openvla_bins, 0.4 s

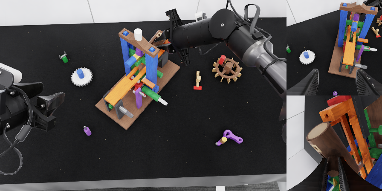R 49 -147 667, -59 -2 80, 30 92 25, 13. L -187 -4 468, 37 -33 87, 89 38 -24, 48. Camera 704, -2 -47 -88

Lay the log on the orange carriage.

128 132 135 115 118 132 0 128 128 128 128 128 128 122
